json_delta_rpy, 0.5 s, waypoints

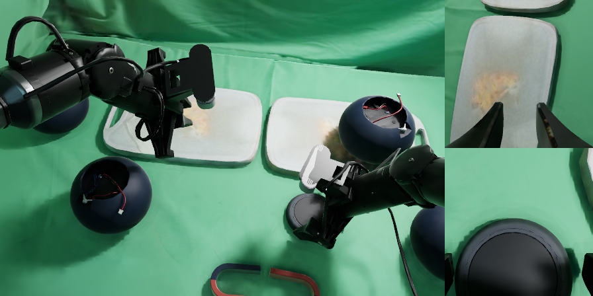R 354 -84 25, 15 47 -87, 95 -31 0, 99. L 402 151 176, 50 -29 -81, -86 -27 -43, 25. Camera 18 17 615, 59 11 -80, 18 -98 0

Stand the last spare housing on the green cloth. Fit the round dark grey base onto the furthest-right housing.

{"right": {"position": {"x": -3.0, "y": 0.6, "z": -8.3}, "rotation": {"roll": -0.6, "pitch": -0.1, "yaw": 0.2}, "grip": 1.00}, "left": {"position": {"x": -0.1, "y": 0.0, "z": 0.1}}}
